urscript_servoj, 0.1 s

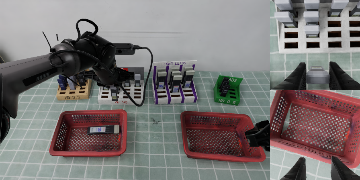R joints 14 54 -41 -1 53 2, 218 -237 194, 44 11 -89, 23 -97 -1, 25. L joints -27 113 -89 12 47 -31, 440 104 135, 42 -2 -91, -6 -100 -1, 22. Camera 18 26 553, 68 1 -73, 0 -100 -2
servoj([0.2422, 0.9358, -0.7174, -0.0143, 0.9288, 0.0419]) # right
rq_move(190) # right
servoj([-0.4693, 1.9776, -1.5494, 0.2060, 0.8126, -0.5399]) # left
rq_move(199) # left

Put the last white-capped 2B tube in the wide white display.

servoj([0.2491, 0.9253, -0.7114, -0.0310, 0.9130, 0.0572]) # right
rq_move(187) # right
servoj([-0.4552, 1.9823, -1.5171, 0.2251, 0.7553, -0.5592]) # left
rq_move(247) # left
